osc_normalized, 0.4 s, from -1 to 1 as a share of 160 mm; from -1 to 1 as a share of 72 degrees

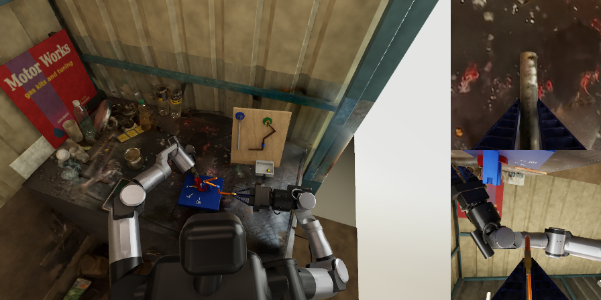R 358 -109 160, 21 98 -2, -96 20 -19, 7. L 660 117 47, 65 6 -76, 39 -88 27, 22. Camera -115 -40 1040, 63 -4 -78, -6 -100 0

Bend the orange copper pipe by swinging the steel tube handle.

[-0.003, 0.000, 0.000, 0.022, 0.101, 0.001, 1.00, 0.031, -0.060, 0.003, 0.003, 0.000, -0.042, 1.00]
